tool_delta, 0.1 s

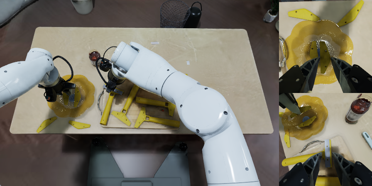R -108 769 351, -34 94 6, 39 9 91, 27. L -323 799 319, 0 100 0, -100 0 2, 29. Camera 851, 2 93 38, 100 -2 0

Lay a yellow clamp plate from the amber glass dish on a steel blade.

R500500500500500500501 L500501499500500500496
